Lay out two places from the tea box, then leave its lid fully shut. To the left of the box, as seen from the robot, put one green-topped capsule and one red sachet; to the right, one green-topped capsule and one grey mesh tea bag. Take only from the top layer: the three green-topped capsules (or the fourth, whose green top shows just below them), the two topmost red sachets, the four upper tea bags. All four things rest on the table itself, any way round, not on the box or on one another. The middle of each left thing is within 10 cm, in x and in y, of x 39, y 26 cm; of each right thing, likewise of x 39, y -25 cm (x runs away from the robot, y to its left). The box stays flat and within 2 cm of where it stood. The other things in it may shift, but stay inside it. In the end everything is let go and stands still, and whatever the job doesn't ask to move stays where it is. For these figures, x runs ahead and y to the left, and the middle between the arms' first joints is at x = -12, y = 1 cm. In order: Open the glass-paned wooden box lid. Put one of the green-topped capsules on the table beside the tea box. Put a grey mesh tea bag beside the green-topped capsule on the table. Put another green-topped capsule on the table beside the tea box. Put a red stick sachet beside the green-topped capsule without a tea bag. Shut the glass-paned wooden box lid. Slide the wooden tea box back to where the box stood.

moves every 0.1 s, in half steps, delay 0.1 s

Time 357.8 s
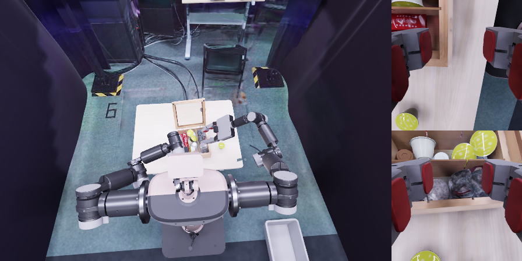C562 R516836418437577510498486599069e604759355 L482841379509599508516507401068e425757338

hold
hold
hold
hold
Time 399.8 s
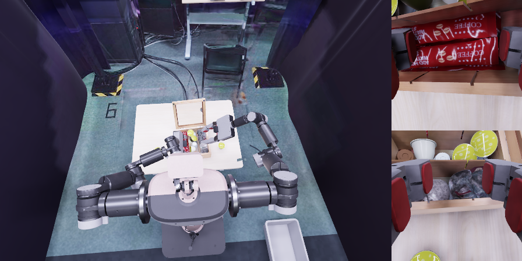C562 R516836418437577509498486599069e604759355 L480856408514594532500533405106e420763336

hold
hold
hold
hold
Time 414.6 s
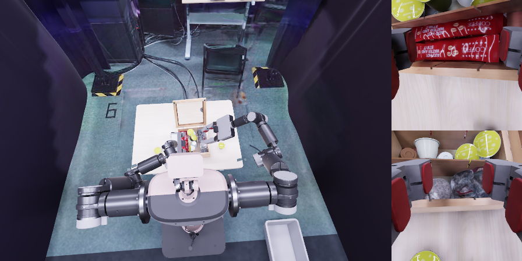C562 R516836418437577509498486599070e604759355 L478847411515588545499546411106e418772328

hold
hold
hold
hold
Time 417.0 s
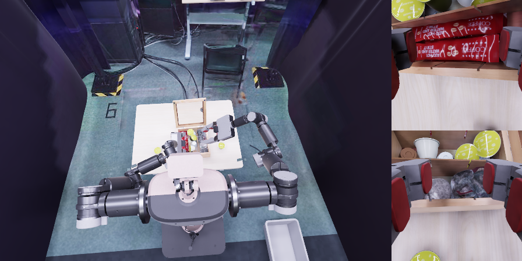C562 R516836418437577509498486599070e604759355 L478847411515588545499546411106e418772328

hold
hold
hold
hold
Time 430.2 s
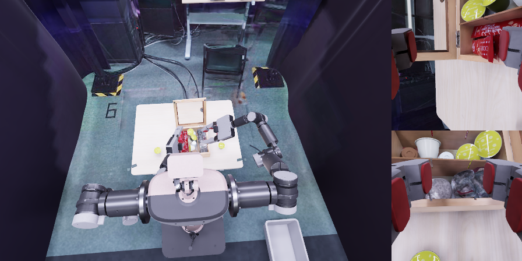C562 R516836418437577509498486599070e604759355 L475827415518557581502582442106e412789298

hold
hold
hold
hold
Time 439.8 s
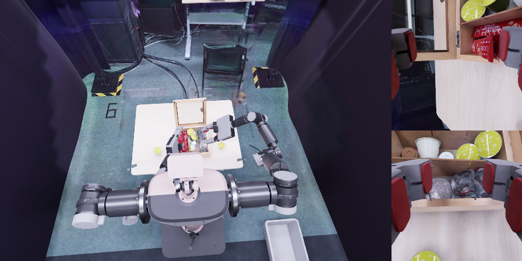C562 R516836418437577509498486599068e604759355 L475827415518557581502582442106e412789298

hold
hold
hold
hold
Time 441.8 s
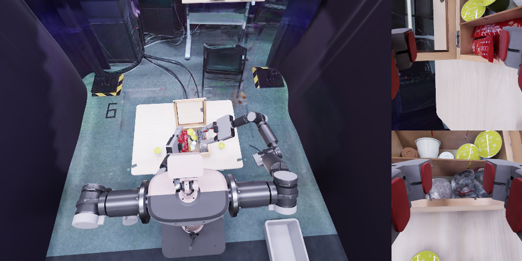C562 R516836418437577509498486599069e604759355 L475827415518557581502582442106e412789298

hold
hold
hold
hold
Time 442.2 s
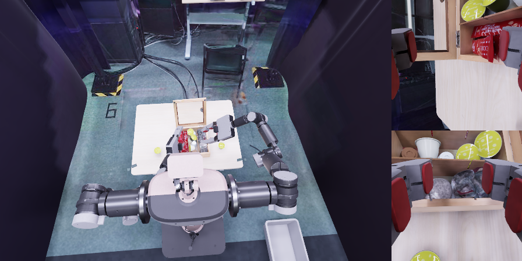C562 R516836418437577509498486599068e604759355 L475827415518557581502582442106e412789298

hold
hold
hold
hold
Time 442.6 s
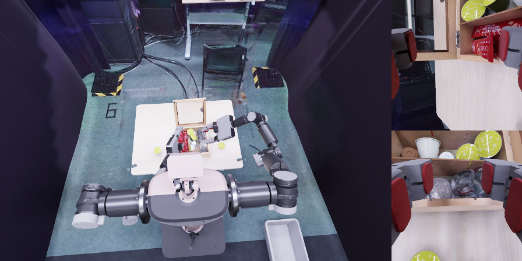C562 R516836418437577509498486599069e604760354 L475827415518557581502582442106e412789298

hold
R499490488501502514500
R498478476500506530500
R502478468498508534500
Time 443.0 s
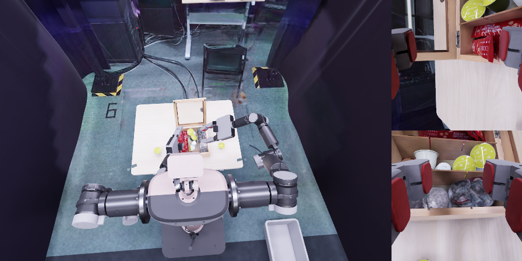C562 R514832417431572511500484599070e606763351 L475827415518557581502582442106e412789298

R502480468498508532500
R500480470500508532500
R500482470500508532500
R500480468498508534500
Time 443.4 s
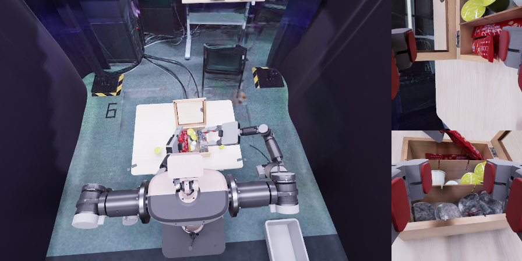C562 R514828411417553516509486599070e610774338 L475827415518557581502582442106e412789298

R500478468498508534500
R501490482497506520500
R500500494
hold
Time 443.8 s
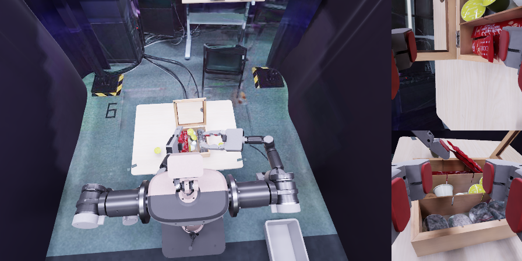C562 R516826406409538519516490598068e610780328 L475827415518557581502582442106e412789298

hold
hold
hold
hold
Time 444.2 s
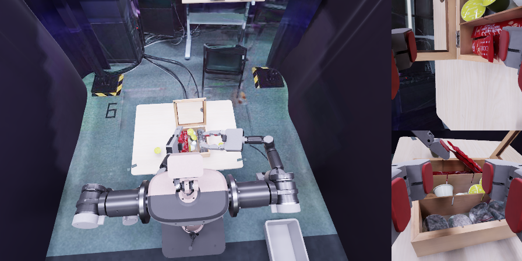C562 R515826406409538519516490598069e610780328 L475827415518557581502582442106e412789298

hold
hold
hold
hold
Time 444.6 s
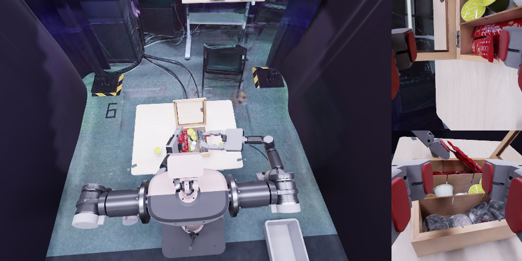C562 R515826406409538519516490598071e610780328 L475827415518557581502582442106e412789298

hold
hold
hold
hold
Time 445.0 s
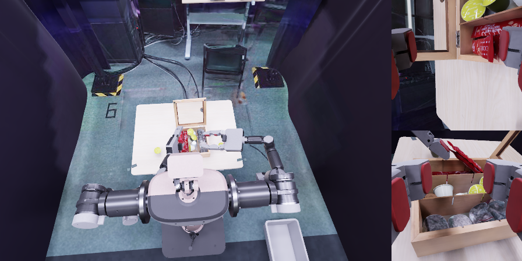C562 R515826406409538519516490598070e610780328 L475827415518557581502582442106e412789298

hold
hold
hold
hold
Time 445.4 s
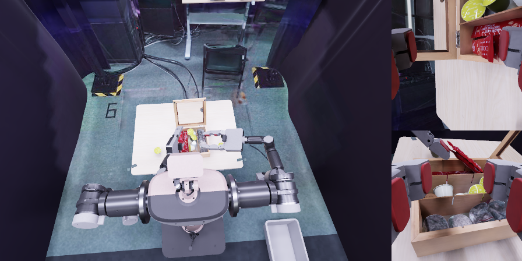C562 R515826406409538519516490598070e610780328 L475827415518557581502582442106e412789298

hold
hold
hold
hold
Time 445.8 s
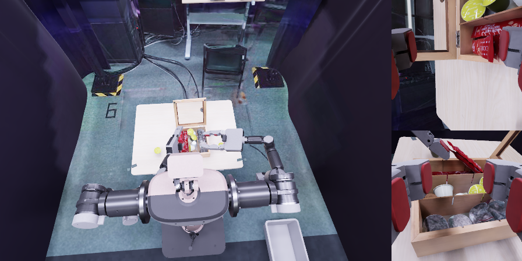C562 R515826406409538519516490598069e610780328 L475827415518557581502582442106e412789298

hold
hold
hold
hold
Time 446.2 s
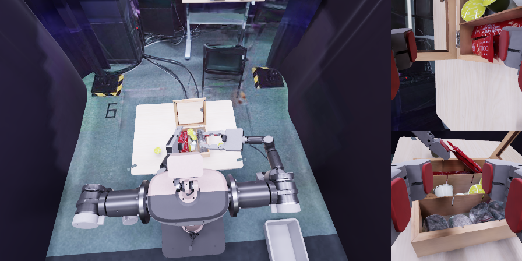C562 R515826406409538519516490598068e610780328 L475827415518557581502582442106e412789298

hold
hold
hold
hold
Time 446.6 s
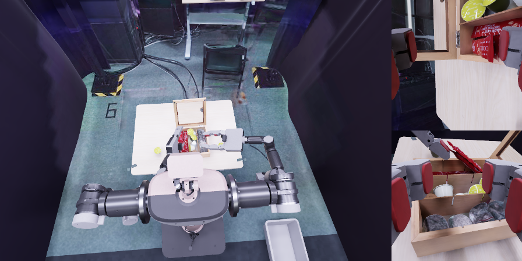C562 R515826406409538519516490598069e610780328 L475827415518557581502582442106e412789298

hold
hold
hold
hold
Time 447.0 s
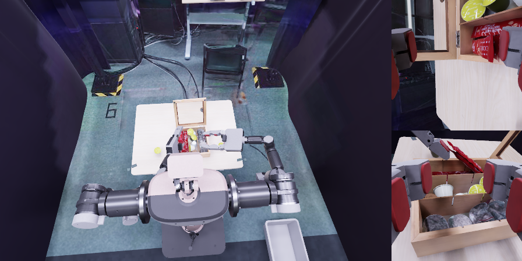C562 R515826406409538519516490598071e610780328 L475827415518557581502582442106e412789298

hold
hold
hold
hold
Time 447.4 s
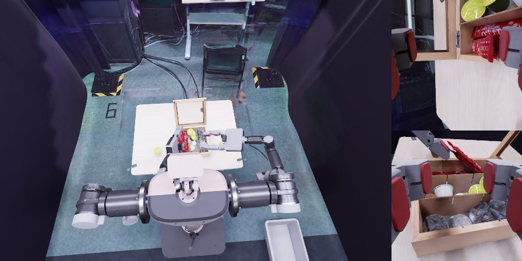C562 R515826406409538519516490598070e610780328 L475827415518557581502582442106e412789298

hold
hold
hold
hold
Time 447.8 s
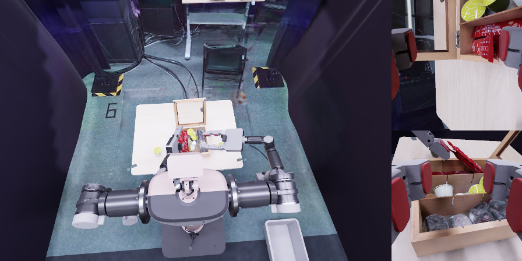C562 R515826406409538519516490598069e610780328 L475827415518557581502582442106e412789298

hold
hold
hold
hold
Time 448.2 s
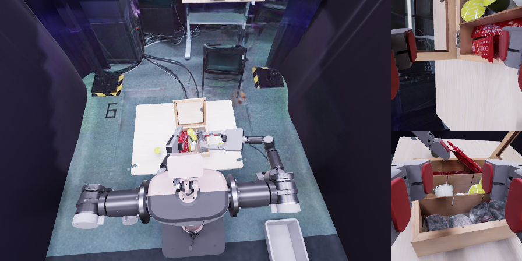C562 R515826406409538519516490598068e610780328 L475827415518557581502582442106e412789298

hold
hold
hold
hold
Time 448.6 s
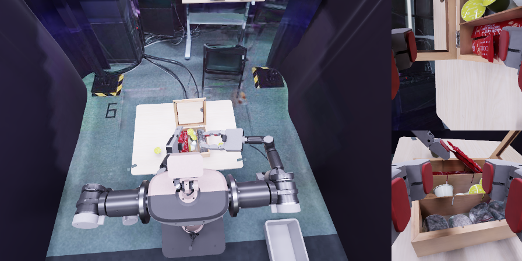C562 R515826406409538519516490598069e610780328 L475827415518557581502582442106e412789298

hold
hold
hold
hold
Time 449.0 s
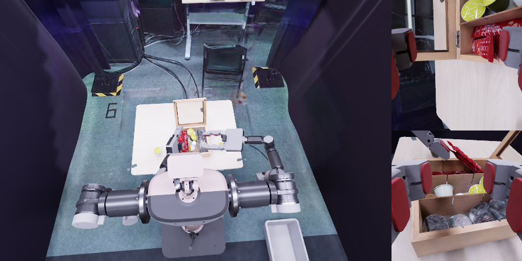C562 R515826406409538519516490598070e610780328 L475827415518557581502582442106e412789298

hold
hold
hold
hold
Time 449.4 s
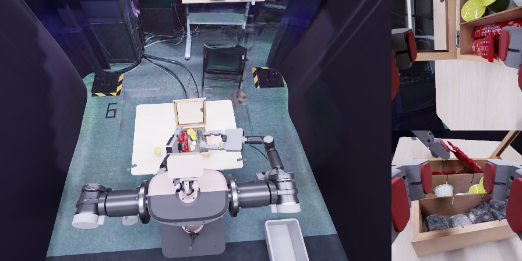C562 R515826406409538519516490598069e610780328 L475827415518557581502582442106e412789298

hold
hold
hold
hold
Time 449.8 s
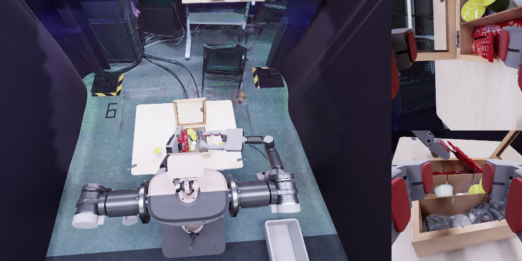C562 R515826406409538519516490598068e610780328 L475827415518557581502582442106e412789298

hold
hold
hold
hold
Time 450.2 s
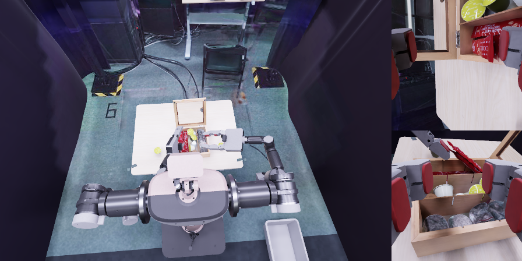C562 R515826406409538519516490598069e610780328 L475827415518557581502582442106e412789298

hold
hold
hold
hold
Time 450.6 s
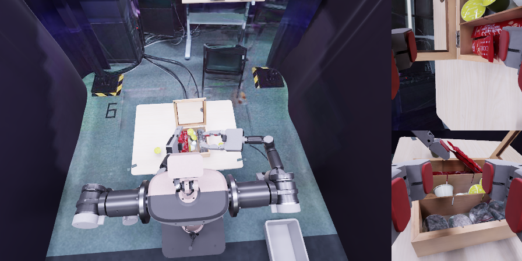C562 R515826406409538519516490598069e610780328 L475827415518557581502582442106e412789298

hold
hold
hold
hold
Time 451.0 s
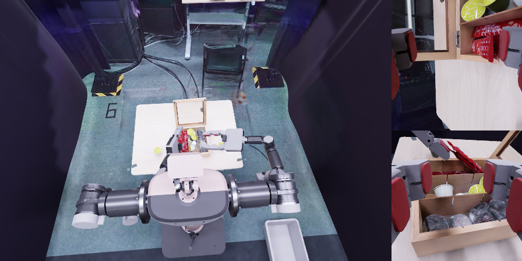C562 R515826406409538519516490598070e610780328 L475827415518557581502582442106e412789298

hold
hold
hold
hold
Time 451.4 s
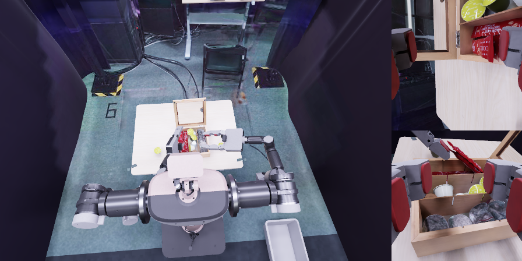C562 R515826406409538519516490598070e610780328 L475827415518557581502582442106e412789298

hold
hold
hold
hold
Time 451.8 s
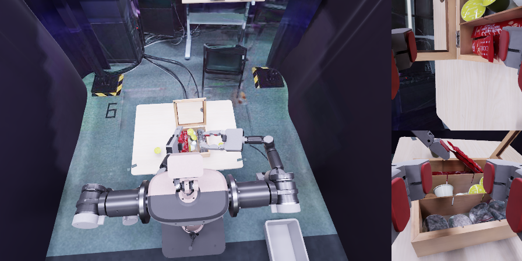C562 R515826406409538519516490598069e610780328 L475827415518557581502582442106e412789298

hold
hold
hold
hold
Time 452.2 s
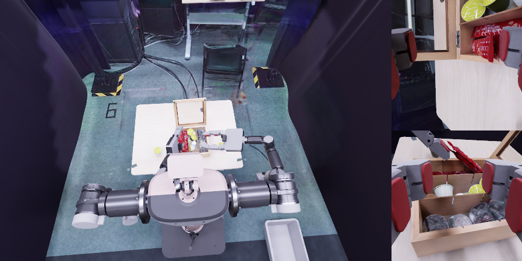C562 R515826406409538519516490598068e610780328 L475827415518557581502582442106e412789298

hold
hold
hold
hold
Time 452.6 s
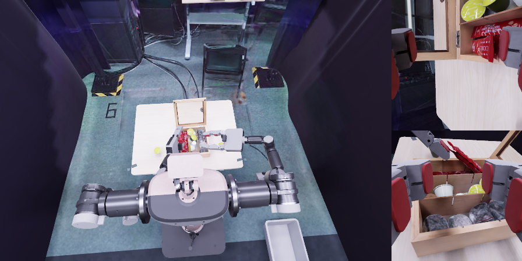C562 R515826406409538519516490598069e610780328 L475827415518557581502582442106e412789298

hold
hold
hold
hold
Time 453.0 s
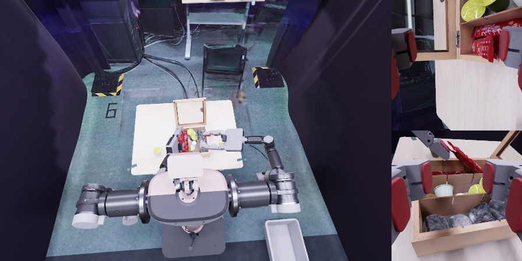C562 R515826406409538519516490598071e610780328 L475827415518557581502582442106e412789298

hold
hold
hold
hold
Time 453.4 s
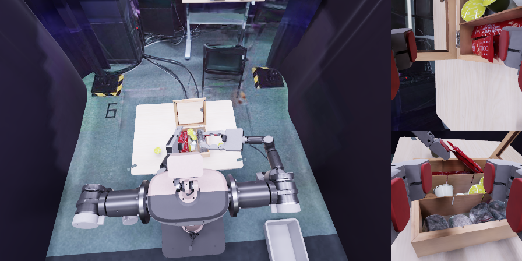C562 R515826406409538519516490598070e610780328 L475827415518557581502582442106e412789298

hold
hold
hold
hold
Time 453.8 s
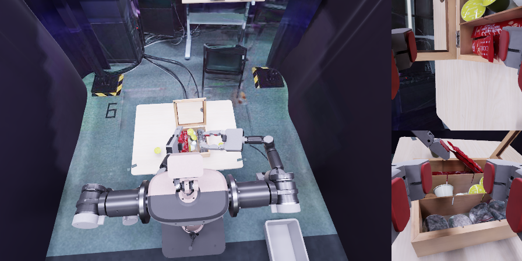C562 R515826406409538519516490598069e610780328 L475827415518557581502582442106e412789298

hold
hold
hold
hold
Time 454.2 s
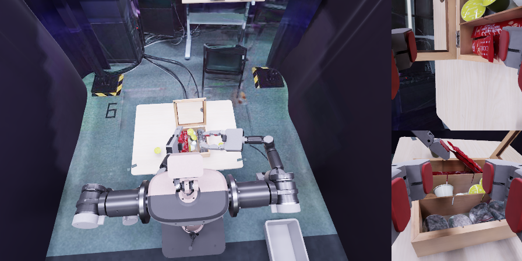C562 R515826406409538519516490598068e610780328 L475827415518557581502582442106e412789298

hold
hold
hold
hold
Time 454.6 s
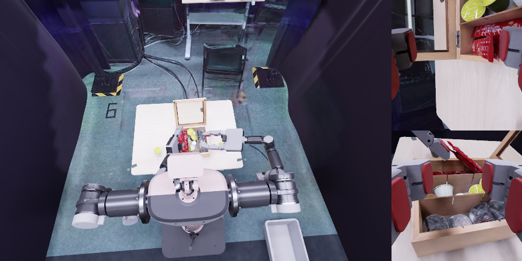C562 R515826406409538519516490598069e610780328 L475827415518557581502582442106e412789298

hold
hold
hold
hold
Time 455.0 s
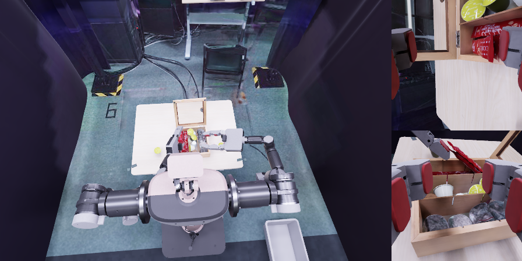C562 R515826406409538519516490598069e610780328 L475827415518557581502582442106e412789298

hold
hold
hold
hold
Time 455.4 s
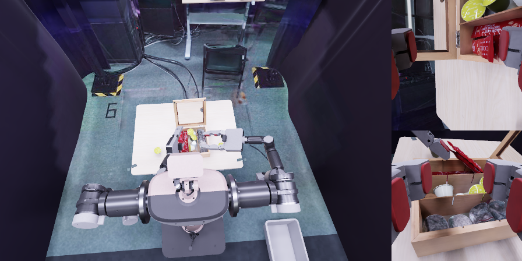C562 R515826406409538519516490598070e610780328 L475827415518557581502582442106e412789298

hold
hold
hold
hold
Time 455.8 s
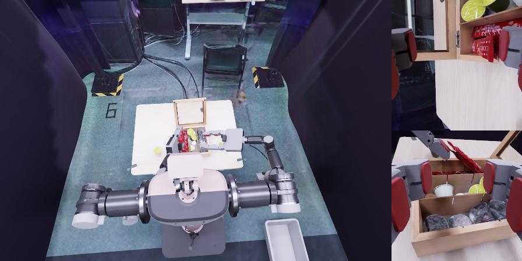C562 R515826406409538519516490598069e610780328 L475827415518557581502582442106e412789298

hold
hold
hold
hold
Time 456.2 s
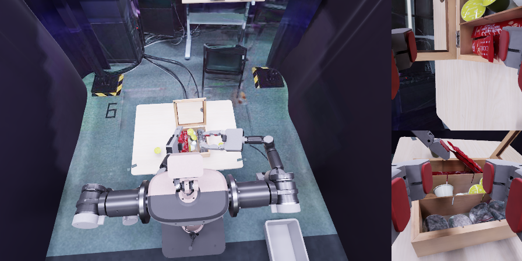C562 R515826406409538519516490598068e610780328 L475827415518557581502582442106e412789298

hold
hold
hold
hold
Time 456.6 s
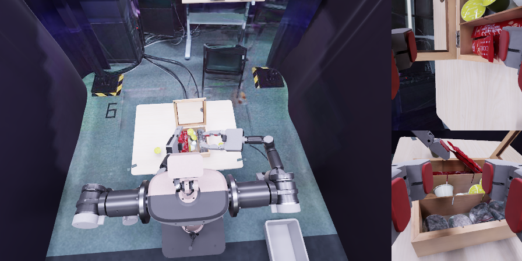C562 R515826406409538519516490598069e610780328 L475827415518557581502582442106e412789298

hold
hold
hold
hold
